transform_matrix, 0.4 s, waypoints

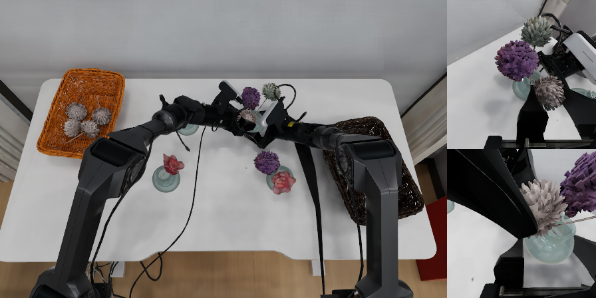R 505 -89 33, 45 72 -53, 85 -53 0, 80. L 482 -62 92, 24 -78 -57, -81 -49 33, 47. Camera 3 5 907, 43 0 -90, 2 -100 1
right matrix: 0.280 0.851 0.445 0.505 0.451 -0.526 0.721 -0.089 0.848 -0.001 -0.531 0.033; gripper: 0.080
left matrix: 0.541 -0.807 0.237 0.482 -0.383 -0.488 -0.784 -0.062 0.749 0.333 -0.573 0.092; gripper: 0.047

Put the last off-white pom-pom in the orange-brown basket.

right matrix: 0.279 0.850 0.447 0.505 0.451 -0.527 0.720 -0.089 0.848 0.001 -0.531 0.033; gripper: 0.069
left matrix: 0.541 -0.807 0.236 0.459 -0.384 -0.487 -0.785 -0.045 0.748 0.334 -0.573 0.121; gripper: 0.028
